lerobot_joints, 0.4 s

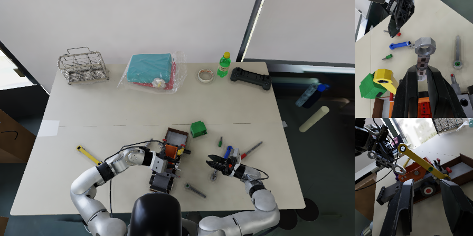R joints -43 -83 83 14 112 -22 73, 276 -179 128, 42 91 0, 81 -37 -45, 29. L joints -69 56 -68 -6 -37 -8 -42, 255 -43 147, -6 -90 -43, -83 29 -48, 11. Camera -5 -37 995, 48 -2 -88, -3 -100 1
{"right_j1.pos": -43.5, "right_j2.pos": -83.2, "right_j3.pos": 83.4, "right_j4.pos": 13.9, "right_j5.pos": 112.4, "right_j6.pos": -22.0, "right_j7.pos": 73.4, "right_grip.pos": 35, "left_j1.pos": -69.4, "left_j2.pos": 56.0, "left_j3.pos": -67.6, "left_j4.pos": -6.5, "left_j5.pos": -37.4, "left_j6.pos": -8.4, "left_j7.pos": -42.0, "left_grip.pos": 13}

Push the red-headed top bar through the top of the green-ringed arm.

{"right_j1.pos": -43.5, "right_j2.pos": -83.2, "right_j3.pos": 83.4, "right_j4.pos": 13.9, "right_j5.pos": 112.4, "right_j6.pos": -22.0, "right_j7.pos": 73.4, "right_grip.pos": 36, "left_j1.pos": -69.9, "left_j2.pos": 56.3, "left_j3.pos": -66.9, "left_j4.pos": -6.4, "left_j5.pos": -37.6, "left_j6.pos": -7.8, "left_j7.pos": -41.9, "left_grip.pos": 0}
